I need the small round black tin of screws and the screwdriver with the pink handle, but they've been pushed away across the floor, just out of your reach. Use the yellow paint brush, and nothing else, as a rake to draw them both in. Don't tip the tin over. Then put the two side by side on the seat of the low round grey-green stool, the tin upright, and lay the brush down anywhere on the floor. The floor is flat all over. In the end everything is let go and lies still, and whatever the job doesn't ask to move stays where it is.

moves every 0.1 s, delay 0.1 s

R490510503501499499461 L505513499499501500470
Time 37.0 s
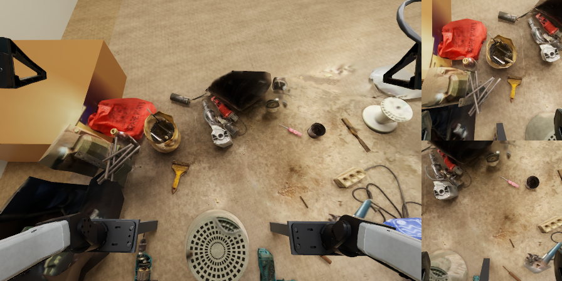C569 R586567303499588547600501500098 L413566305500586551600502497098

R481519506503498498461 L510526497498501500470
R466533510505496497480 L517544495497501500483
R460535515510497496500 L522549494499501501500
R458534520514499495500 L522550496501501502500
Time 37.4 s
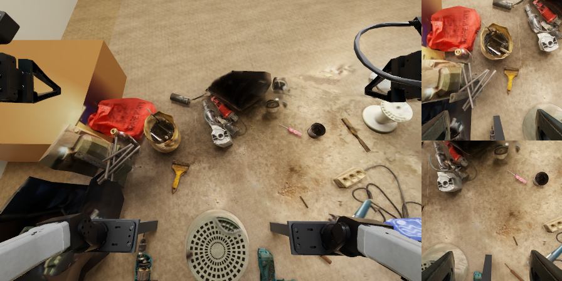C569 R577577303496590543600501508060 L417579303503590544600500494069

R459533525516500495500 L520551499503500502500
R460532529517502495500 L519551502503499502500
R460532531518502496500 L520552502503499502500
R459531531518502497500 L520551504503499502500
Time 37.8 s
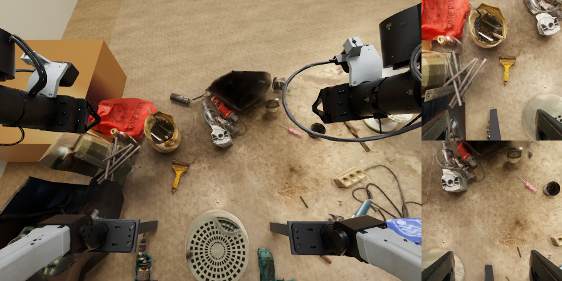C569 R561594305496588547599495516060 L426600298504593537599500489068

R458532532518502497500 L520551504504499502500
R456535531517502498500 L520552505504498501500
R456537528516501498500 L521553505503498501500
R456536523517501500500 L521555506502498501500
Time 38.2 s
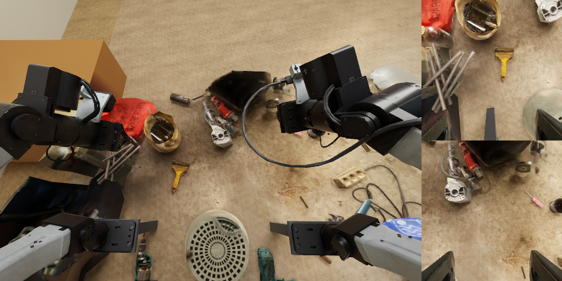C569 R546609309497584554597489521060 L433620295503594534599501486068

R456534520518501501500 L521558506501498501500
R456534515518501503500 L520559506502498501500
R456534512518500504500 L519559507503498500500
R457533506518500506500 L518559509503499500500
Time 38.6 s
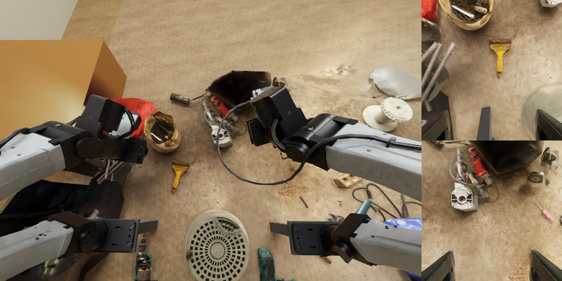C569 R531625310496579561595485526060 L440641293503596528599502483068

R457533503518500507500 L517560510503499500500
R457532497518500509500 L516560512504499499500
R457531494518500510500 L515560512505499499500
R458530488518500512500 L513560512505499499500
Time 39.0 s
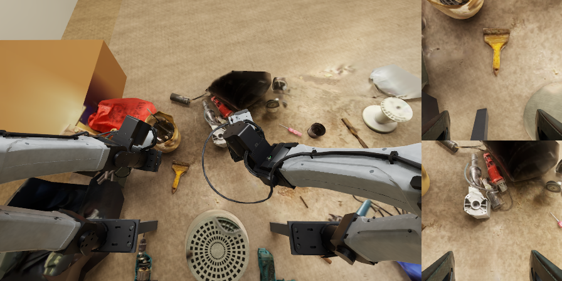C569 R518642306491573567594483531060 L445663291501597523598503482068

R458530485518500513500 L513560512505500499500
R459529480518500515500 L511561513505500498500
R460529477518500516500 L511561516506500498500
R461528475518500517500 L511561521507500497500
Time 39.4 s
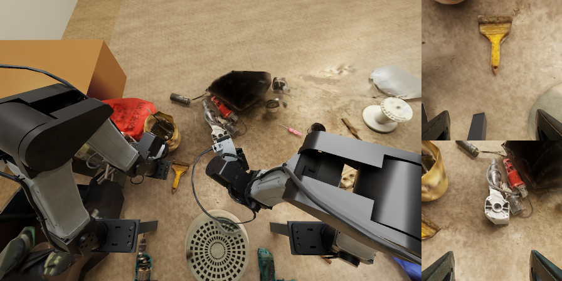C569 R506658296481565573592485537060 L446685288500598519598504480068

R461527474517500518500 L511561521507500497500
R458525475517500519500 L508562516505501498500
R455523474517500521500 L506564512503501498500
R461518478515501519500 L504565508
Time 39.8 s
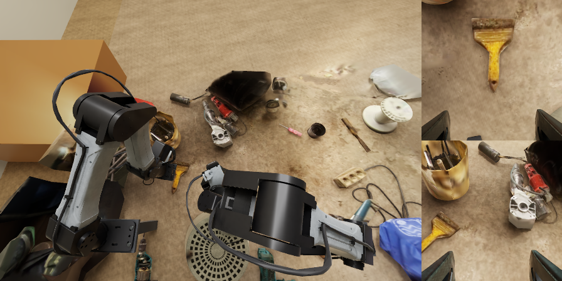C569 R495673284470555578590488543060 L448707292501598521598503480068

R470515481512502516500 L503566505500502499500
R482505490510504513500 L502567501
R490501495508504510500 L501568498498503500500
R498498500506505507500 L499559495497503500500
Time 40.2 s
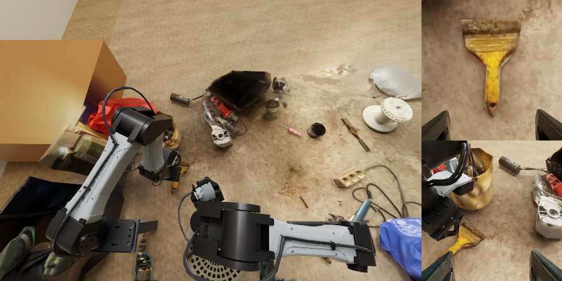C569 R484680276461544581589495546060 L449729294502597523598503480068

R502497502504505505500 L497551493496503501500
R503497503503504503500 L497535492496503501500
R503498502503503503500 L496526489495502501500
R503498502503503502500 L494515487494502501500
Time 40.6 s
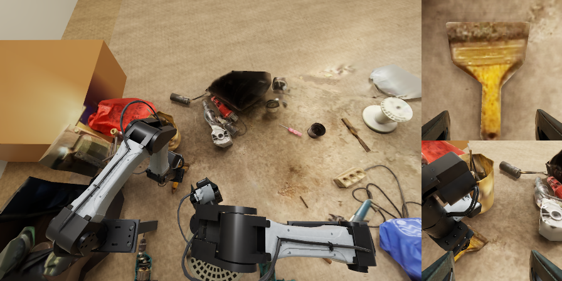C569 R483680276460541582589497545060 L450743297503597525598502479068

R503498502503503502500 L494510485494502502500
R503499501502503501500 L493508484494502502500
L493507484494501502500
L493507484494501502500
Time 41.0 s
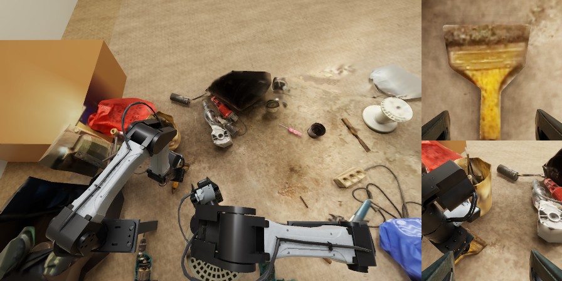C569 R484680276462538584591498542060 L451745297503597525598502478068

L493507484494501502500
L494507485494501502500
L495505489495501501500
L497502494
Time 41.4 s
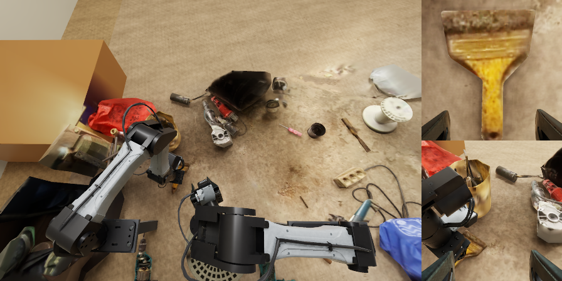C569 R484679276462538585591498542060 L449746294502598521597503478068

hold
hold
hold
hold
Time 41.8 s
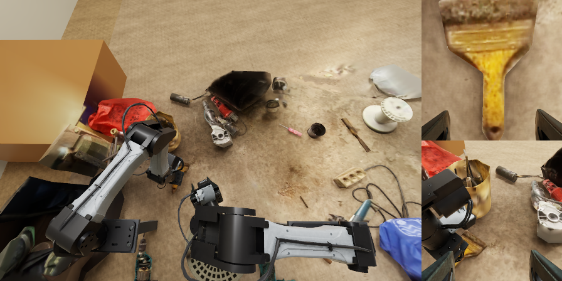C569 R484679276462538585591498541060 L449747293502598519597502477068

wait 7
L501500502
L501500502
hold
L499506494495500502500
L497512486489501503500
L498522488488501503500
L497530487489500503500
L495533486492500503500
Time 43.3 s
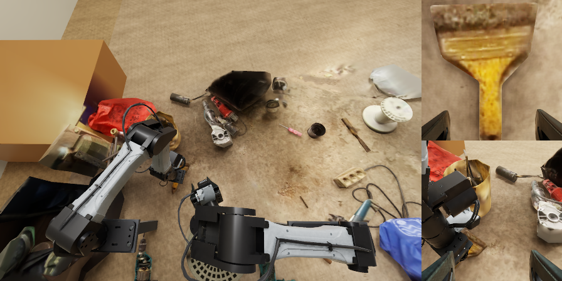C569 R484679276462538585591498541060 L450750295502599516597502477068

L494531486494500502500
L494526487496500502500
L496522490497500501500
L497517493
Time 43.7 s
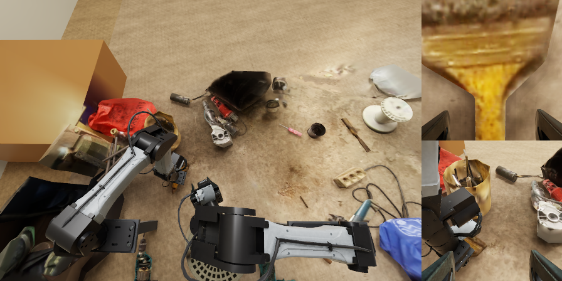C569 R484679276462538585591498541060 L450759294501599512597502477068

L498514495499500501500
L498510494499500501460
L497506493498500501460
L497504492498500501460
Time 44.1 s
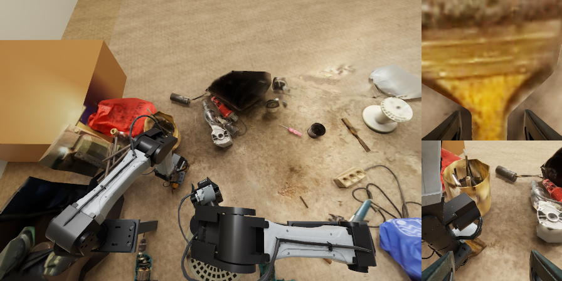C569 R484680276462538585591498541060 L450763294501599513597502477040

L497503492498500501469
L497503492498500501470
L497503492498500501470
L497503493
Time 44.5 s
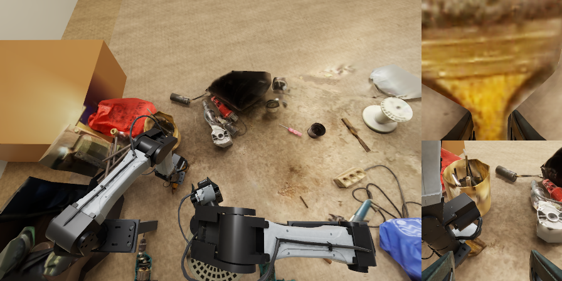C569 R484680276462538585591498541060 L450763294501599513597502477030

L497495493
L497486493
L500469495497499501490
L504452500496497500490
L515435516497495498490
L527426534499492496490
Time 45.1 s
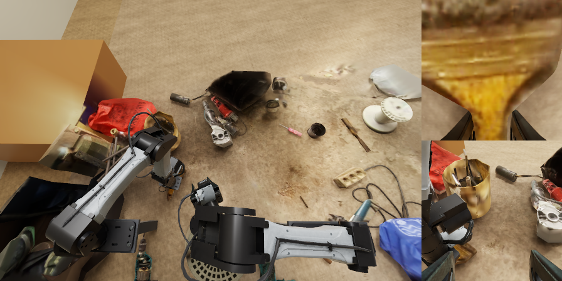C569 R484680276462538585591498541060 L446757284497600503597504477030

L532426539498489495490
L530430530495488496490
L526440516489486497490
L522447503484485498490
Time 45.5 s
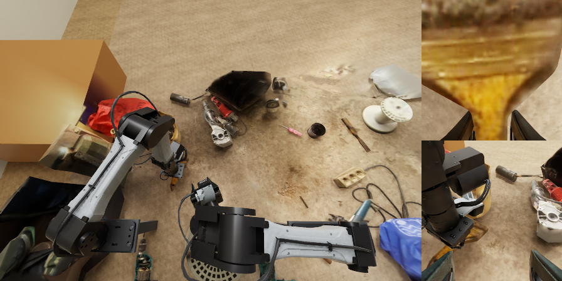C569 R484680276462538584591498542060 L453736296501600502599499486030

L521452498480483499490
L522453498478482499490
L527452506480481498490
L529449510481481498490
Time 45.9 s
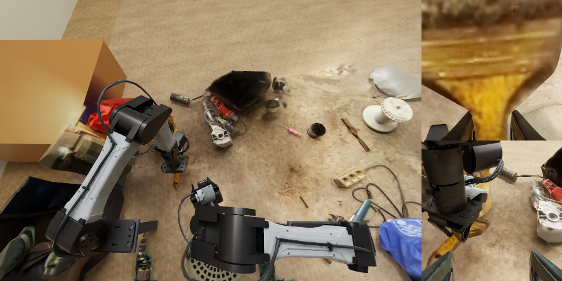C569 R484680276462538584591498542060 L458726295502599483600498501030

L528447509480480498490
L527446507479480498490
L527445504478480498490
L526443503478480498490
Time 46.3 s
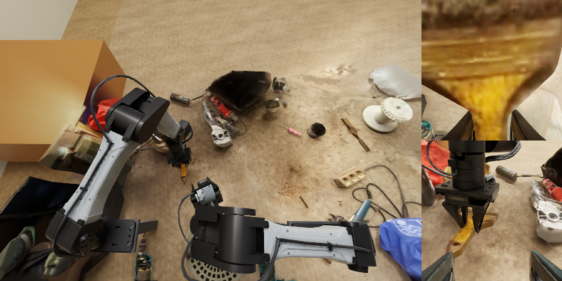C569 R484680276462538584591498542060 L466717298508594468598497518030

L523446504480481498490
L520449505482483499490
L516456504486487499490
L512462504489490499490
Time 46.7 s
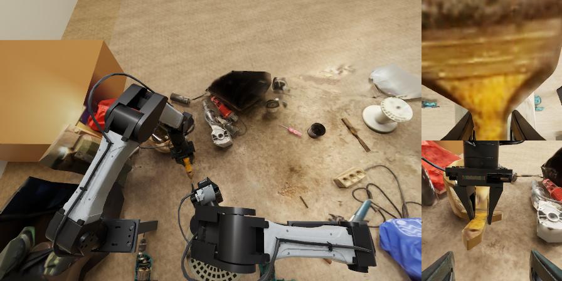C569 R484680276462538584591498542060 L471708299515587454595500533030

L508469502492493499490
L506473502495494500490
L505477505497496500490
L505478506499496499490
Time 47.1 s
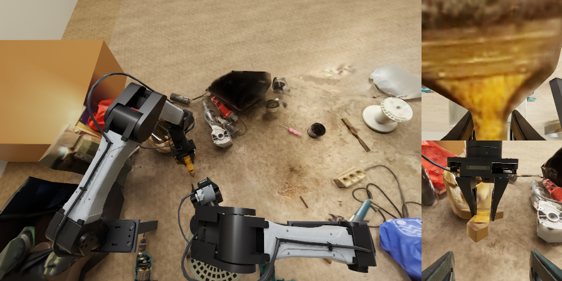C569 R484680276462538584591498542060 L473705298517584449593503537030

L506478507499497499490
L506479508499497499490
L505481507
L504485507
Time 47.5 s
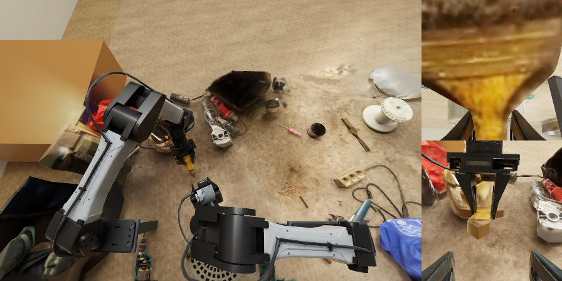C569 R484680276462538584591498542060 L473702298518583448592504538030

L503492505
L501497502
hold
hold
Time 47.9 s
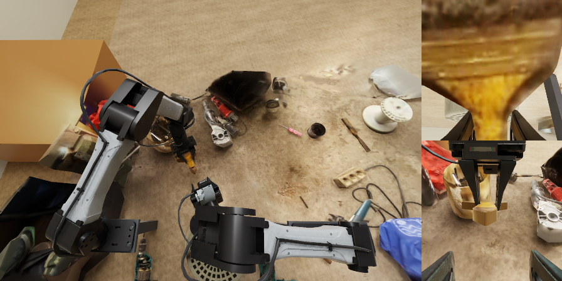C569 R484680276462538584591498542060 L474699300520583448592503540030

L500502500
L500502500
L500502501
L500502500
L500502500
L499502499
L499502499
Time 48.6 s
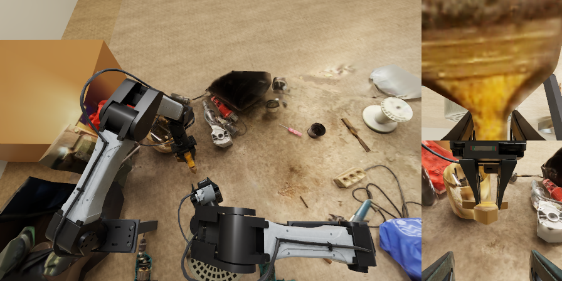C569 R484680276462538584591498542060 L474699300520583449592503540030

L499502499
L499502499
L499502499
L499502498
L499502499
L499502499
R494504505500498499500 L499502499
R488508510500495498500 L499502499
R484513520500495497500 L499502499
R485517528500496496500 L499502499
R486516535500499498500 L499502499
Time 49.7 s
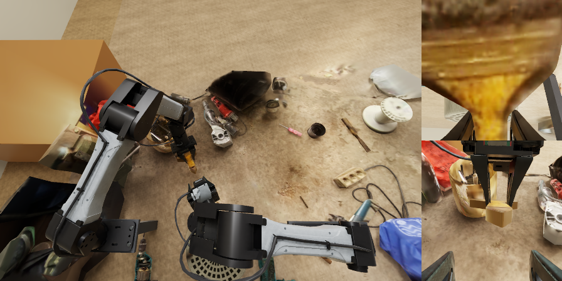C569 R480682278460539583589497545060 L474699300520583449592503540030

R484515536 L499502499
R487513530501500500500 L499502499
R492512526 L500502499
R498510520501501499500 L500502499
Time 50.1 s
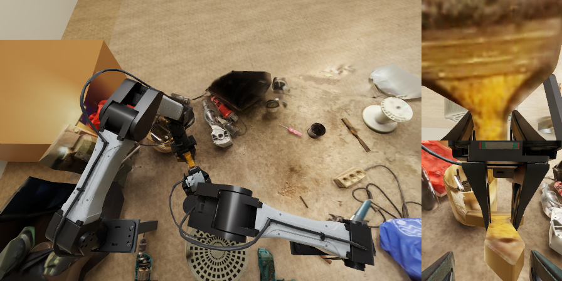C569 R475686289460538583590499544060 L474699300520583449592503540030

R500507517 L500502498
R502505512500501499460 L499502498
R503504508500501499460 L499502498
R503504505500500499460 L500502498
